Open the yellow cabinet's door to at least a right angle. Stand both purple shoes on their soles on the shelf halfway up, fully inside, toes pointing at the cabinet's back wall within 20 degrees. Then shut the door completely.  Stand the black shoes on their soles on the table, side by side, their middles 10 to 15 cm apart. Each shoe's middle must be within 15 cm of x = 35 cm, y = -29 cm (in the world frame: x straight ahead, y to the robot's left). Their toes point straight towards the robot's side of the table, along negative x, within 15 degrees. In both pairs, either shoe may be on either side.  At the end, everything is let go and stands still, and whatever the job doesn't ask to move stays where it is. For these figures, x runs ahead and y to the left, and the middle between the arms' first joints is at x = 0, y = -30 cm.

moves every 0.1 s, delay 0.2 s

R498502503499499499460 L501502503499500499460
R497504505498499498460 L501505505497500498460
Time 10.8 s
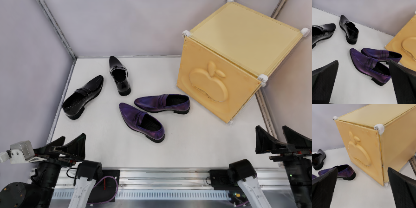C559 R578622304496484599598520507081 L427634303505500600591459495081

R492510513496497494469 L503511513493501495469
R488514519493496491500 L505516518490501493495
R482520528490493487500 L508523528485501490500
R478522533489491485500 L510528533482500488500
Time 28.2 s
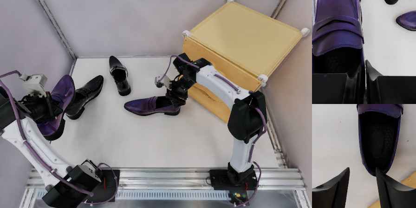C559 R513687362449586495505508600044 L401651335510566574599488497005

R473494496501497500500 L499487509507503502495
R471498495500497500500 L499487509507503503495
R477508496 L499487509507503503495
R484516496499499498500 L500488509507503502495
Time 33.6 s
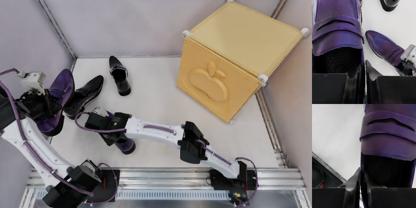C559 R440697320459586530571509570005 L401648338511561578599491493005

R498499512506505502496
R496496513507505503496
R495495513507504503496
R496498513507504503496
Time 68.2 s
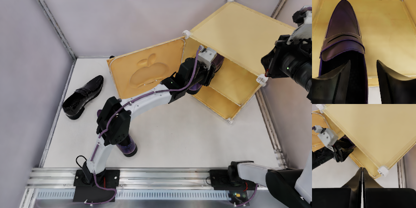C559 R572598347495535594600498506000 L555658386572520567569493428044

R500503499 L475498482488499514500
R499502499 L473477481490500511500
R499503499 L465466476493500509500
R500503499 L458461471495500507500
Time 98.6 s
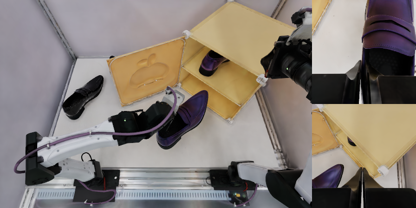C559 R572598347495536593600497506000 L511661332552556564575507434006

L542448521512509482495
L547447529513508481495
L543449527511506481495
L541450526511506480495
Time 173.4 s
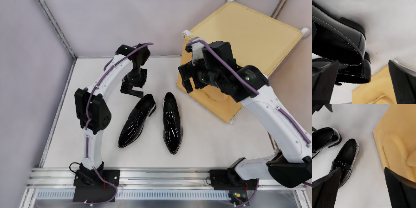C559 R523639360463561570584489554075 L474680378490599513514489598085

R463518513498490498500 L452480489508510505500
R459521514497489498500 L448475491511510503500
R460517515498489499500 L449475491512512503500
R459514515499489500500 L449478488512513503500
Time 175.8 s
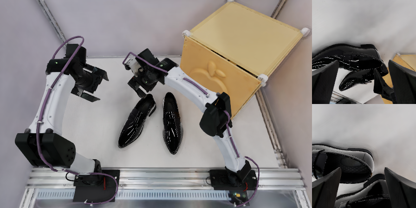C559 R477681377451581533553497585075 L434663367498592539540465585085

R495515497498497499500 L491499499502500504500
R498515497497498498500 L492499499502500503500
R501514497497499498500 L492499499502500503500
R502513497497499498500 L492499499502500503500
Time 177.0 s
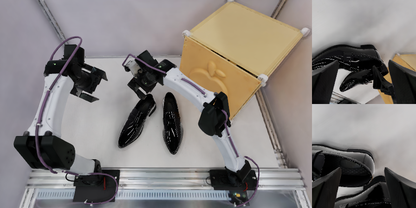C559 R476684377452582532552498585075 L433662366498591541540463584085

R501505496 L496501500
R501502497 L496501500
R501502497 L496501500
R501502497 L497501500
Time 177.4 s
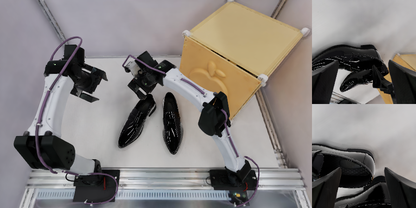C559 R476685377452582531552498585075 L433662366498591541541463584085

R501502497 L497501500
R501502497 L496501500
R501502497 L496501500
R501502497 L497501500
R501502497 L497501500
R501502497 L497501500
R501502497 L496501500
R501501497 L496501500
L497501500
L497500500
R500497500 L498500500
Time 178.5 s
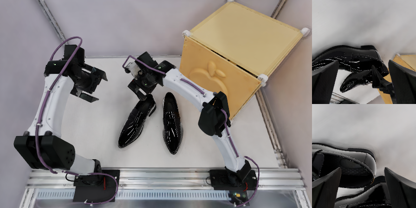C559 R476686376452583530552499586075 L432662366497591541541464584085

R500497500 L498500500
R500497500 L498500500
R500497500 L498500500
R501497500 L498500500
R501497501
R500497500
R500497500
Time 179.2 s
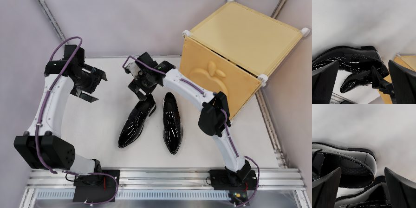C559 R476686376452583530551499586075 L432662366496591541541464584085

R500496500
R500497501
R500497500
R501496501
R503495502
R506493503502500501500
R508492504
R511496506
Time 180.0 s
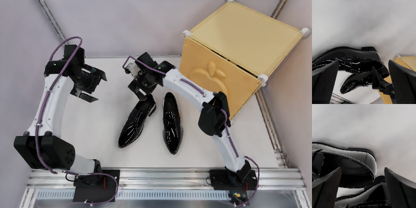C559 R477687376453583529551499586075 L432662366495591541541464584085

R512493509504501503500
R511498510504501504500
R508500509504501504500
R501502510505500505500
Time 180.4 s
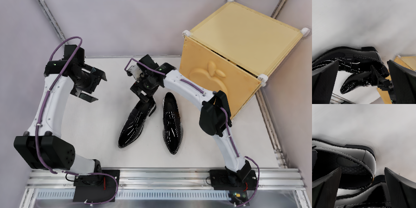C559 R480692376454585527551500586075 L432662366495591541541464584085

R498505509505500505500
R497504508505500505500
R497501508505501505500
R497494509505501505500
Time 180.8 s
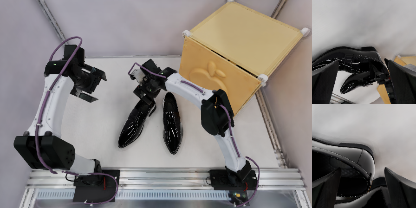C559 R481701376454585527551500586075 L432662366495591541541464584085

R497490509505501505500
R498486508505501504460
R499485507504501503460
R500484506504501503460
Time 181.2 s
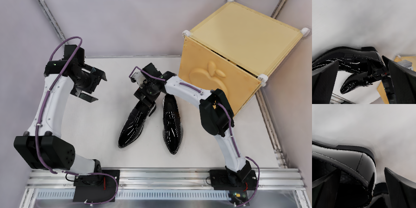C559 R481703377453584528551500586064 L432662366495591541541464584085

R501485505503501502460
R501485505503501502460
R501485505503501502460
R495467505503501507490
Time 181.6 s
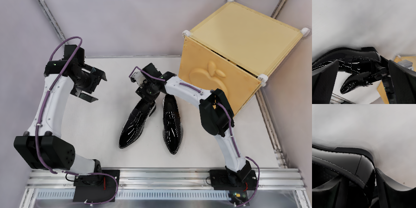C559 R480703377452583529550499586042 L432662366495591541541464584085

R489449505503501511490
R489440504504500511490
R490430504504498511490
R490433503503494511490
R491440501502490509490
R494454498500484508490
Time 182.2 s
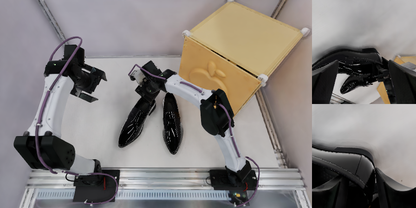C559 R480695378451582529548498588042 L432662366495591541541464584085

R496467495499479506490
R497482494498475505490
R497494492496473503490
R497498491496474503490
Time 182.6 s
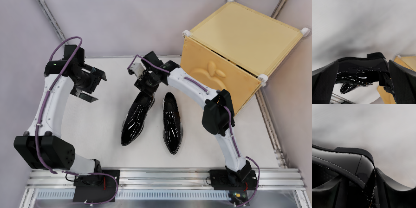C559 R480688379445581521532497595042 L432662366495591541541464584085

R497496490496475503490
R497490489496480504490
R496486490496484505490
R497491491496489504490
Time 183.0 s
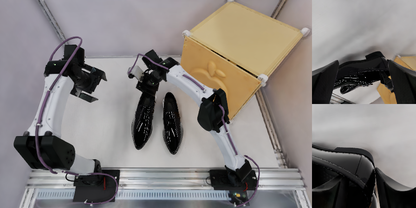C559 R480691379444582508511498599042 L432662366495591541541464584085

R498496492496493503490
R499500493496496502490
R498501494496498502490
R498501495496499502490
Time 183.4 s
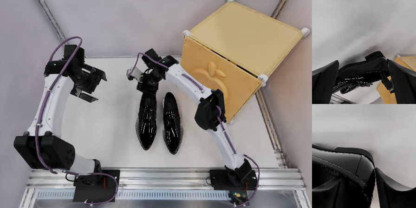C559 R480692379444583505504496600042 L432662366495591541541464584085

R498504495496499501490
R499507496496500501490
R499507496496500501490
R499504496496500501490
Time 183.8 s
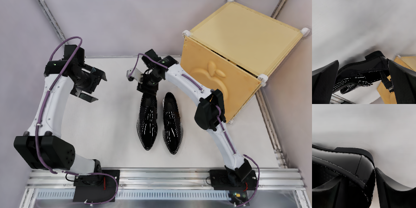C559 R480692379444583504502496600042 L432662366495591541541464584085

R498499497497501502490
R497496497497501502490
R497496497497501502490
R498496496497501502490
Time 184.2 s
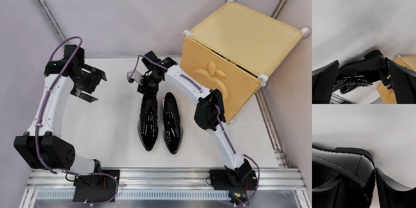C559 R480694378445583504502497600042 L432662366495591541541464584085

R498495496497501502490
R498495496497501502490
R498495496497501502490
R498495496497501502490
R498495496497501502490
R498495496497501502490
R498495497497501502490
R498495497497501502490
R497500497497501502490
R496504497498501503490
R496509496498501502490
R495513494498502502490
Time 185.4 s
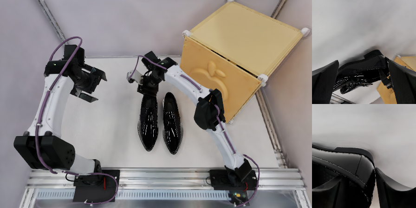C559 R480696378445584503502497600042 L432662366495591541541464584085

R496511493
R496509496501502502490
R496499498503502503490
R496501497502502502490
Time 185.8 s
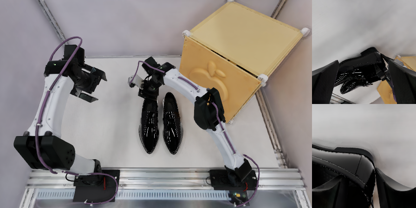C559 R481703377446584502502499600042 L432662366495591541541464584085

R496501497501502501540
R496502498500502501540
R495502498500502501540
R498502497500501500509
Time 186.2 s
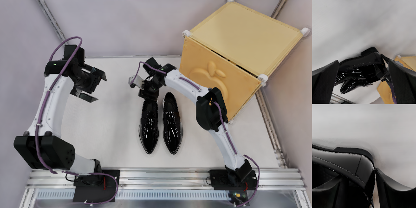C559 R480703377445583503503498600077 L432662366495591541541464584085

R499502498
R500502498
hold
hold
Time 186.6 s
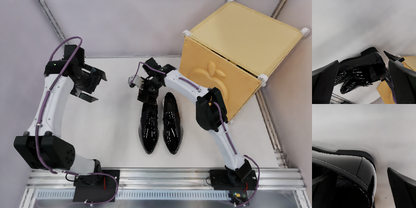C559 R480703377444583503504499600085 L432662366495591541541464584085

hold
R502502501503500497500
R505502503504500495500
R505487504505500497500
R505473505506500498500
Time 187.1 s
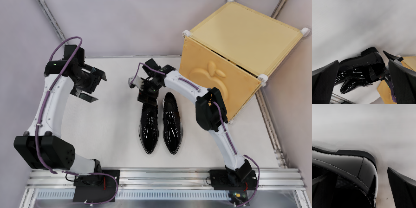C559 R480704376445583503504499600085 L432662366495591541541464584085

R505456505507500500500
R504440506510500502500
R506436501511501503500
R509439495511502503500
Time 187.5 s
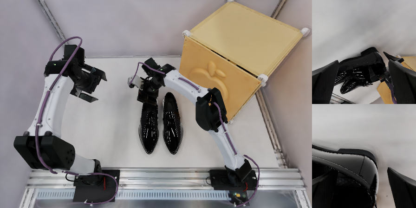C559 R480697376444583505504497600085 L432662366495591541541464584085

R515445483511504503500
R520456472510506502500
R522467467509507502500
R519469471510508504500
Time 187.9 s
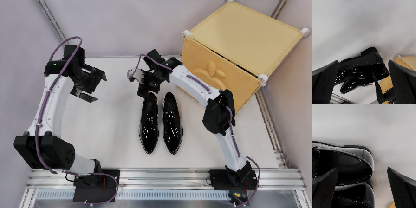C559 R483684371442581510505491599085 L432662366495591541541464584085

R516471477510508506500
R516474479509509506500
R515476481509509505500
R513479485508508504500
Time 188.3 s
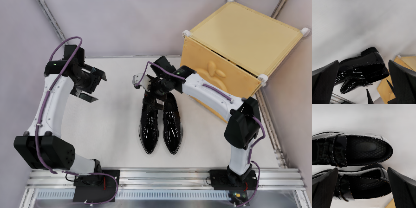C559 R490675357439577517511486598085 L432662366495591541541464584085

R511482488507508504500
R510485492506507503500
R508490496505507502500
R503483496502504504500
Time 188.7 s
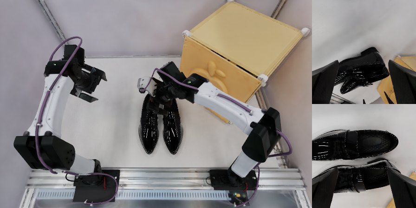C559 R493671351437574522515484597085 L432662366495591541541464584085

R499475495500502507500
R499478498500502506500
R499481499500501505500
R499485501501501503500
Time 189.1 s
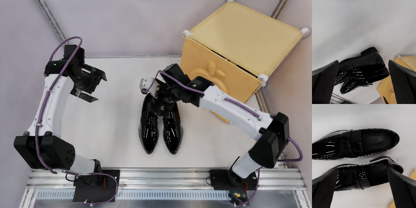C559 R494667348434572523517485597085 L432662366495591541541464584085

R499488503
R499488504
R500488505502502502500
R500488505502502502500
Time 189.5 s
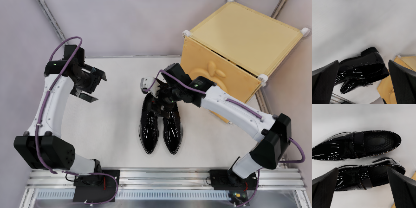C559 R493667347433571522517486598085 L432662366495591541541464584085

R500488505502502502500
R499488504503501501500
R499488505503501501500
R500489504503501501500
R501492504
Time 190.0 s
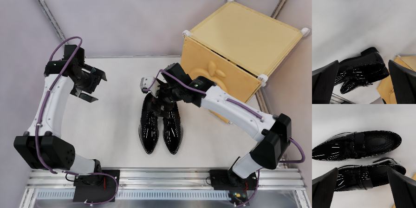C559 R493666347433571522518486597085 L432662366495591541541464584085

R501493504
R501493504
R501493504
R501493504
R501493504
R501494503
R501495503
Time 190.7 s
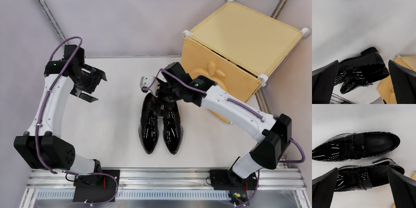C559 R493665347433570522518486597085 L432662366495591541541464584085

R501498502
R501498502
R501498502
R502498503
R502499503
R502499503
R501499502
R501499502
R501499502
R502499503
R502499503
R501499502
R501499502
R501499502
R501499502
R501499502
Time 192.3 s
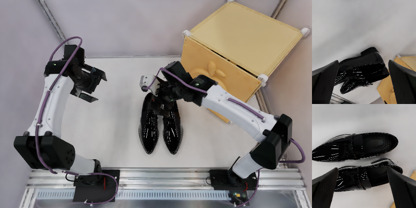C559 R493664348433570523518485597085 L432662366495591541541464584085

R501499502
R501499502
hold
hold
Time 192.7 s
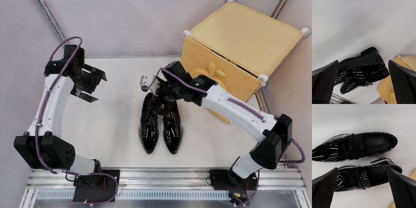C559 R493664348433570524518485597085 L432662366495591541541464584085

done
